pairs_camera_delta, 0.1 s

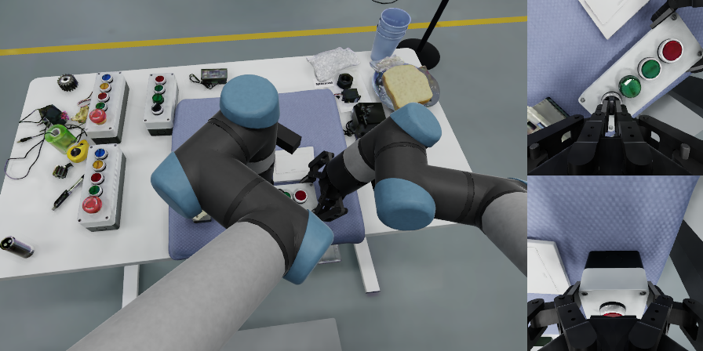R 97 51 733, -50 46 74, 11 88 -47, 68. L -21 39 682, -1 47 88, 80 53 -27, 7. Camera 769, 1 -47 -88

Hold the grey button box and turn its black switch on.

R: position x=+0 y=+0 z=+0 rotation rx=+0.0 ry=+0.1 rz=+0.0 grip=-1 | L: position x=+0 y=+0 z=+0 rotation rx=+0.0 ry=-0.2 rz=-0.3 grip=-7
